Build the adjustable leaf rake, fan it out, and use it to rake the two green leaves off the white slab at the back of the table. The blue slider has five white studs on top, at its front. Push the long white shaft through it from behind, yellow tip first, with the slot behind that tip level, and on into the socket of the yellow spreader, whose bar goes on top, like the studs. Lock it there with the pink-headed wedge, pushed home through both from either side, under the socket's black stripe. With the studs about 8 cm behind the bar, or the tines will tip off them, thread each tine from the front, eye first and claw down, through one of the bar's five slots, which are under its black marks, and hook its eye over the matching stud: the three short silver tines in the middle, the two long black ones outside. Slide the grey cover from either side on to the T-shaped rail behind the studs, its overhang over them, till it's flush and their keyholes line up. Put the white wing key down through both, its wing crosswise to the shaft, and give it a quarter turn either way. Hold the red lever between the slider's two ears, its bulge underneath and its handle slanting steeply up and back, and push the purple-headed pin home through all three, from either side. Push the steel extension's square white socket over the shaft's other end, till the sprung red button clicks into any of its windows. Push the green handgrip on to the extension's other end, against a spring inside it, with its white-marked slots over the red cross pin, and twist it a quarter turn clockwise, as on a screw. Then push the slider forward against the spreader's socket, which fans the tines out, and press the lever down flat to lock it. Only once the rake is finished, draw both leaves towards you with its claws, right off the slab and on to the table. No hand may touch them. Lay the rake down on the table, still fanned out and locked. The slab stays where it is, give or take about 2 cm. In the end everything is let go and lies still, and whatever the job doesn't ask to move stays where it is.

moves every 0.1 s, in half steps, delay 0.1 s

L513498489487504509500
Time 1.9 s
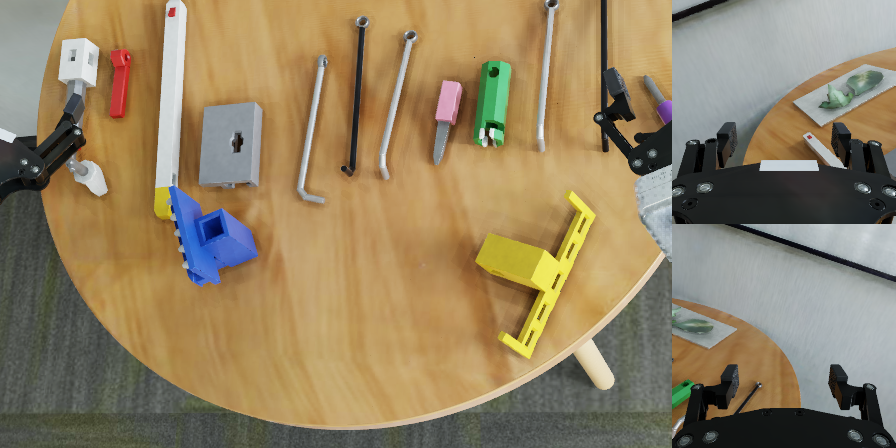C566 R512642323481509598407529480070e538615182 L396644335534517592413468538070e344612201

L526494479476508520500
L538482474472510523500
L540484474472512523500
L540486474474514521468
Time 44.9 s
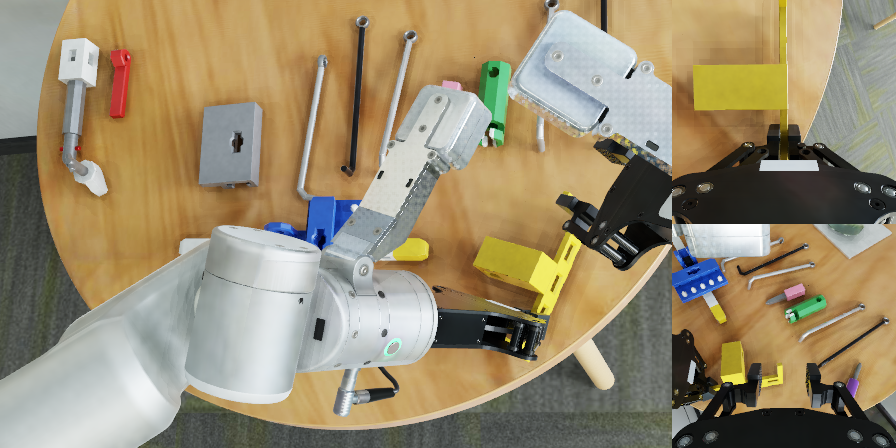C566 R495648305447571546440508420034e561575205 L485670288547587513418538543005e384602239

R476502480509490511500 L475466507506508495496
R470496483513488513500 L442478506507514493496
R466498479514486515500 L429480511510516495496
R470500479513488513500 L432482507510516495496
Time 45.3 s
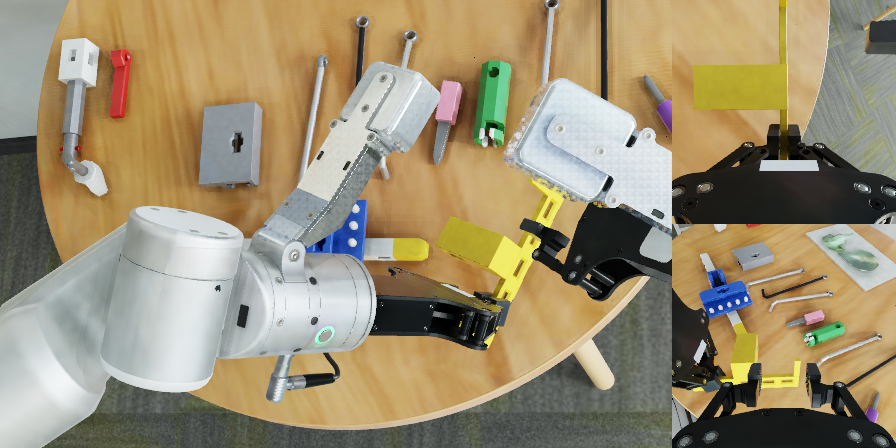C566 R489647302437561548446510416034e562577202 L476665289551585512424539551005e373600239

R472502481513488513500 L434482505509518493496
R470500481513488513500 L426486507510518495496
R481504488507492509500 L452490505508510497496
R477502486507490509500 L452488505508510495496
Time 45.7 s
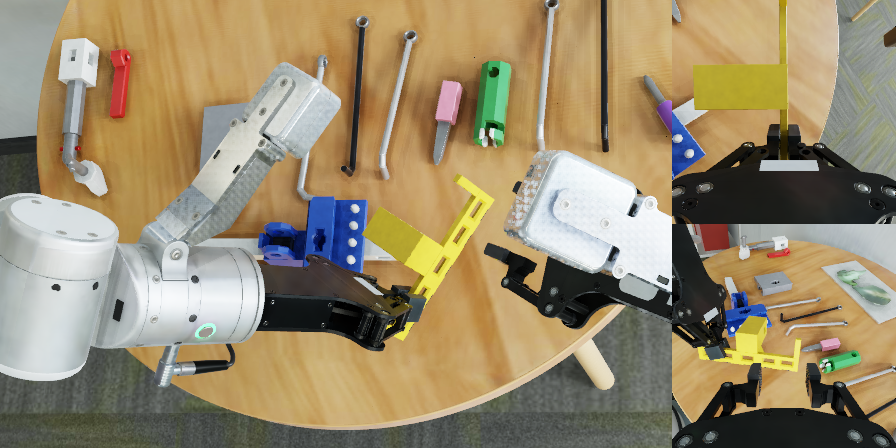C566 R484646299429551548452514414034e562579200 L463662291556582512431538561005e359596238

R470498485511488513500 L444484502509516493496
R466500479514486515500 L423486512512516495496
R461502476516484517486 L430482507513520491496
R457500474518482518486 L428484507515524490496
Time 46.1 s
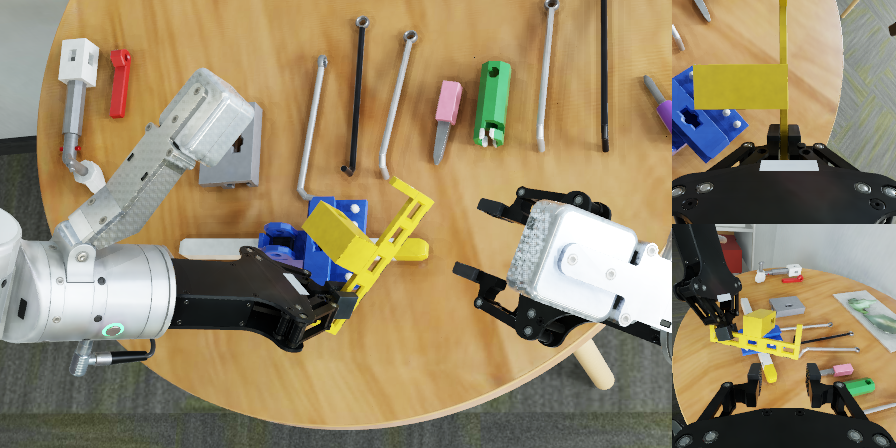C566 R478644295419537546458519411031e560582201 L451658291563577509443538573005e348590237

R468504481511488513490 L448490505512516495496
R466504481513488513500 L460490506513516493496
R455498476520484518500 L466486499517526488496
R449500473520482522500 L456490506521528488496
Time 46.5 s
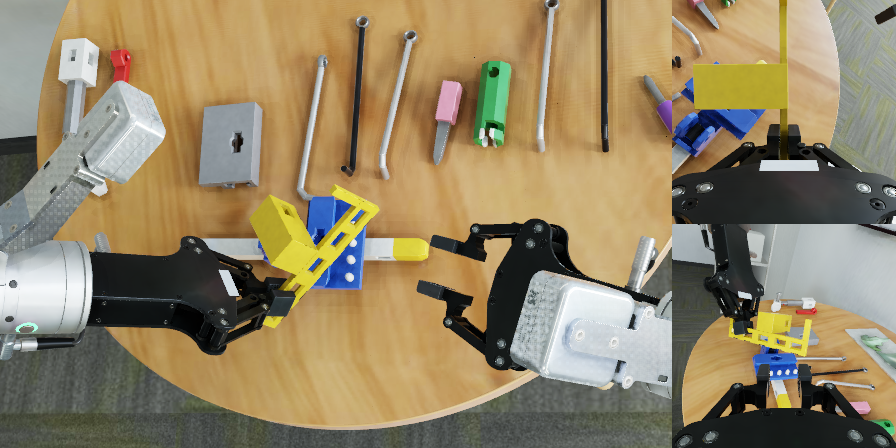C566 R470643291411522541465526410021e557587202 L442655292569572507458533584005e340585234

R449500473520482522500 L462490506521526488496
R449498473522482522500 L466490503521526488496
R449498473522482524500 L466490503523526486496
R468504485511490513500 L466490505523526486496
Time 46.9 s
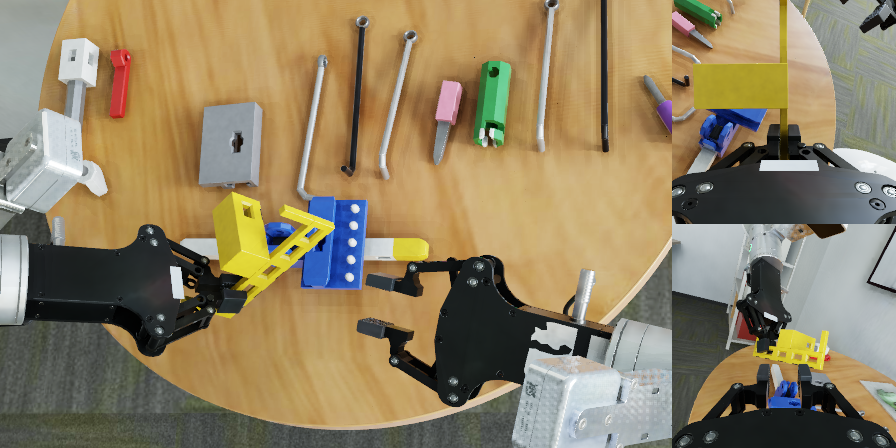C566 R461641286405500530472536411021e551595205 L435652292577563503479522595005e336582232

R488508497 L464492506523524486496
Re495512492 L470492505523524486496
Re495512490 L470494503523524486496
L486496501523522486496
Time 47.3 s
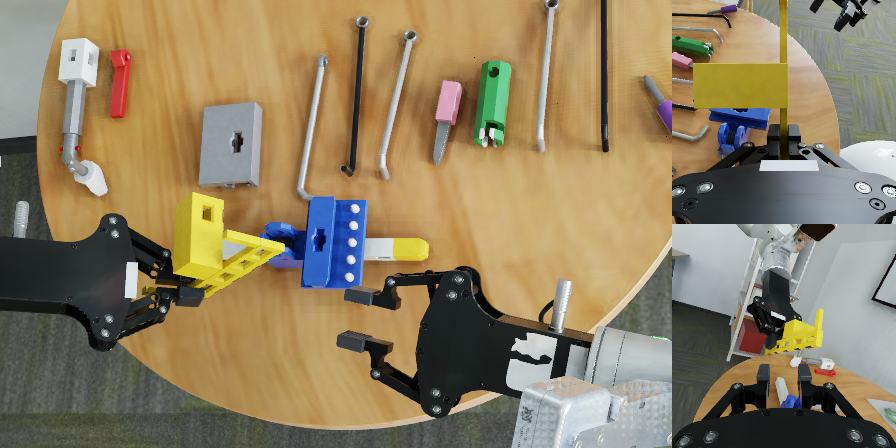C566 R460642285404499530472536411021e547598206 L429650293584554498499506600005e336582232

L502496500524522483496
R496502498 L524496496524524483496
R496502498 L536500496524522483496
L550502495522520484496
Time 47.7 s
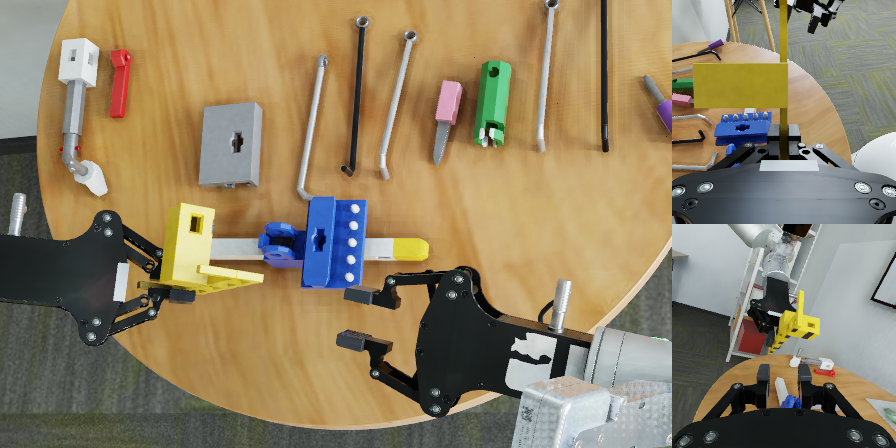C566 R459642285404499529472536411021e547599205 L432649292589545492515487598005e340585234

L552504495519516486496
L546504495515514488496
L538502496513510489496
L530502497511508491496
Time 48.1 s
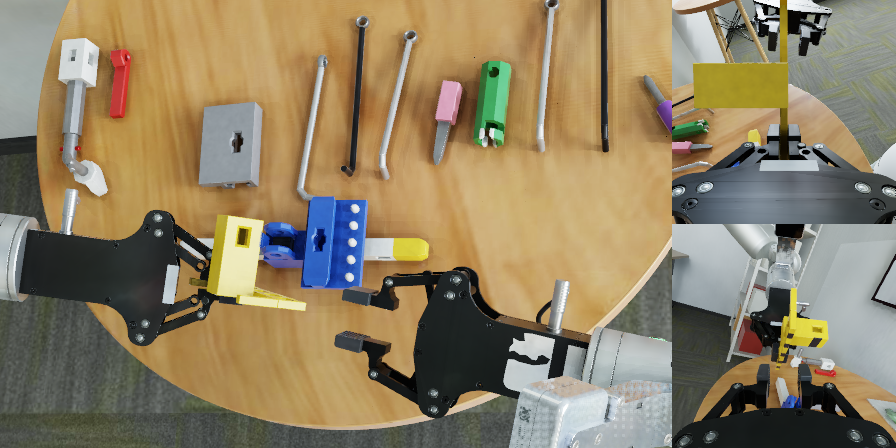C566 R459642285404499529472536411021e547599205 L441649291592538488523474594005e347589237

Re495510492 L524502498507506493496
Re495512492 L520502498506504495496
L518502496506504495496
L518500498506504495496
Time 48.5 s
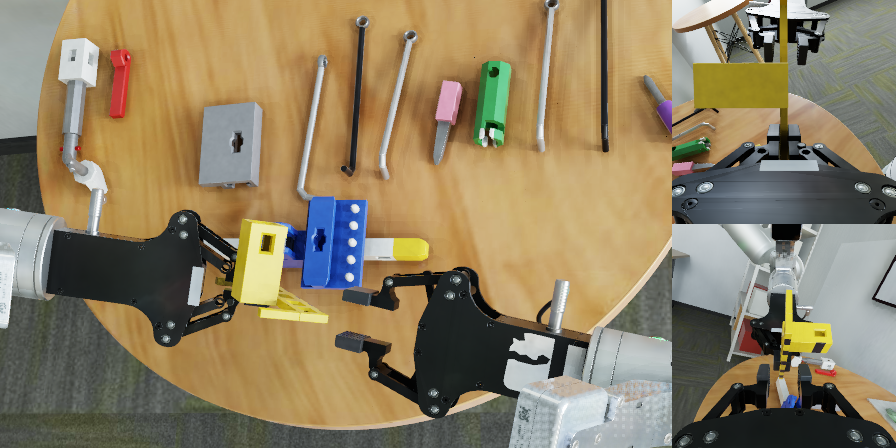C566 R459642285404499529472536411021e547600204 L444650291593535486526469591005e350590238

L518500498506504495496
L518500498506504495496
L514500499
L508500499
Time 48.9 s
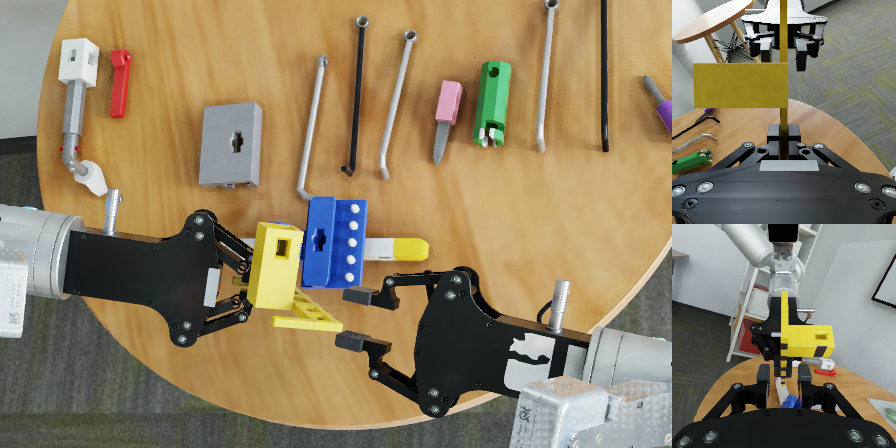C566 R459642285404499529472536411021e547600204 L447650291593534485527465590005e353591239

hold
hold
R488498503
R479496506498500498500
R477492506
